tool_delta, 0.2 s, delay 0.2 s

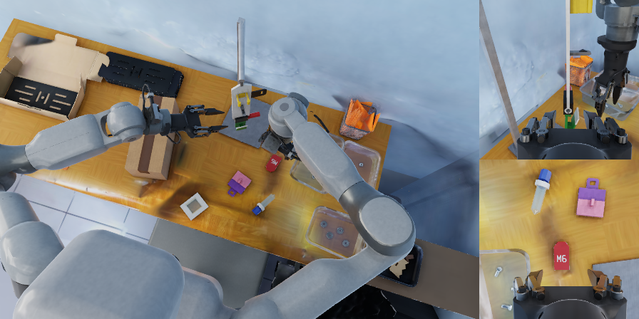R 115 1174 362, 0 100 0, -86 0 51, 73. L -50 1055 428, 87 44 23, 25 2 -97, 45. Camera 1282, 0 96 28, 100 0 0

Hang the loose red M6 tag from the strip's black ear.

R487494539500504499501 L500500500500500500501
